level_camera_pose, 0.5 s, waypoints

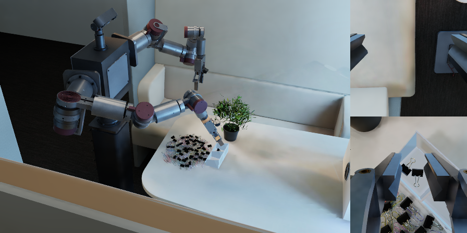R 223 1185 1514, 44 87 21, 32 6 -95, 26. L 142 1158 2011, -2 100 0, -36 -1 -93, 82. Camera 1267, 0 56 83, 100 0 0
R556796629544587521532506405026 L535789753498600500464499407082

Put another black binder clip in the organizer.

R536802635532588535566505425025 L535790752499600500464499407082
